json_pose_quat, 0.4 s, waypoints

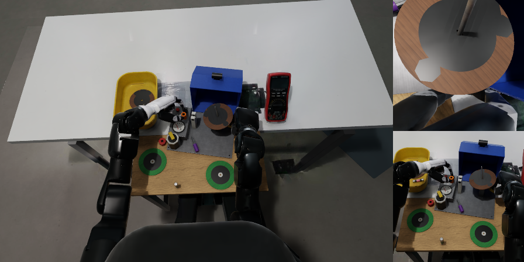R 532 -115 56, 25 29 -92, 95 -24 18, 0, tips -6 97 165, -6 127 173, -16 96 119, -34 97 119, -51 98 109. L 561 60 80, -16 -66 -73, 97 -25 1, 17, tips -13 97 169, -14 142 176, 1 103 121, 22 107 121, 38 109 117. Camera 154 -11 853, 40 3 -91, -2 -100 -5
{"right": {"position": [0.532, -0.115, 0.056], "rotation": [0.033, -0.764, -0.616, -0.192], "gripper": 0.000, "thumb": [-0.006, 0.097, 0.165], "index": [-0.006, 0.127, 0.173], "middle": [-0.016, 0.096, 0.119], "ring": [-0.034, 0.097, 0.119], "little": [-0.051, 0.098, 0.109]}, "left": {"position": [0.561, 0.060, 0.080], "rotation": [0.229, 0.735, 0.569, -0.288], "gripper": 0.017, "thumb": [-0.013, 0.097, 0.169], "index": [-0.014, 0.142, 0.176], "middle": [0.001, 0.103, 0.121], "ring": [0.022, 0.107, 0.121], "little": [0.038, 0.109, 0.117]}}

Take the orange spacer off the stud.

{"right": {"position": [0.531, -0.114, 0.052], "rotation": [0.040, -0.765, -0.616, -0.185], "index": [-0.005, 0.126, 0.173]}, "left": {"position": [0.562, 0.061, 0.064], "rotation": [0.225, 0.735, 0.573, -0.284], "gripper": 0.001}}
